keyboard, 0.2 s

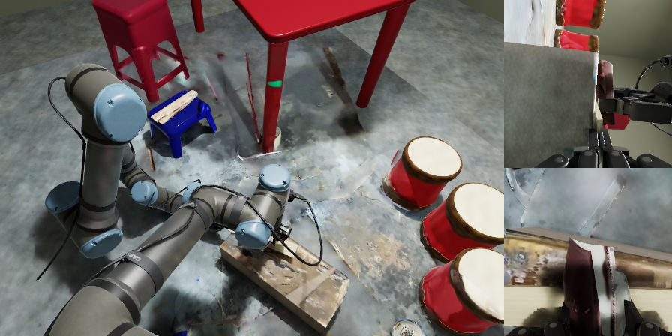R 47 908 398, -1 100 -3, 90 -1 -43, 51. L -74 937 449, 89 -16 -43, -9 -98 17, 5. Camera 1034, 0 81 59, 100 0 0

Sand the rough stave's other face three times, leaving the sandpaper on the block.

R> a10 f1 w5 x40 L> x5
